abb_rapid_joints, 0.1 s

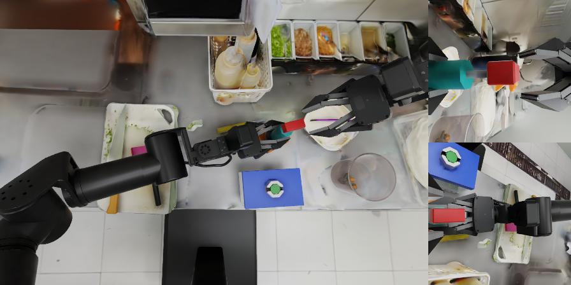R joints -68 -72 68 -106 -39 15 78, 400 -217 284, -18 68 -71, 97 24 -1, 41. L joints -49 25 -88 -94 49 -5 -1, 394 -186 169, 26 -95 -14, -96 -27 0, 30. Camera 293 -6 707, 14 -1 -99, 0 -100 1
T_ROB_R: MoveAbsJ [-68.2,-71.8,68.3,-106.1,-39.1,14.9,78.1], vmax, fine, tool0;
T_ROB_R: g_MoveTo 41.3;
T_ROB_L: MoveAbsJ [-49.4,25.5,-88.5,-94.5,49.2,-4.5,-0.9], vmax, fine, tool0;
T_ROB_L: g_MoveTo 30.0;

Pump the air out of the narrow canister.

T_ROB_R: MoveAbsJ [-68.6,-72.1,68.0,-105.9,-39.3,14.8,78.3], vmax, fine, tool0;
T_ROB_R: g_MoveTo 41.8;
T_ROB_L: MoveAbsJ [-49.4,25.6,-88.7,-94.5,49.3,-4.1,-1.0], vmax, fine, tool0;
T_ROB_L: g_MoveTo 18.6;
